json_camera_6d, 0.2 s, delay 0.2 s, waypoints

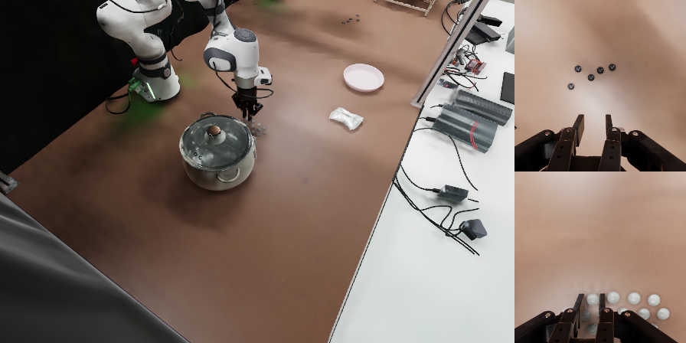R -40 -230 1143, -1 55 84, 83 47 -30, 23. L 504 -1001 1458, -1 55 84, -97 21 -15, 31. Camera 855, 0 -54 -84
{"right": {"position": [-0.040, -0.230, 1.143], "rotation": [0.552, -0.693, 0.464, 0.833, 0.467, -0.295], "gripper": 0.023}, "left": {"position": [0.504, -1.001, 1.458], "rotation": [0.258, 0.809, -0.528, -0.966, 0.213, -0.146], "gripper": 0.031}}

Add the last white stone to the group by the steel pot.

{"right": {"position": [-0.038, -0.242, 1.126], "rotation": [0.550, -0.698, 0.458, 0.835, 0.463, -0.298], "gripper": 0.023}, "left": {"position": [0.504, -1.002, 1.457], "rotation": [0.258, 0.812, -0.524, -0.966, 0.215, -0.144], "gripper": 0.031}}
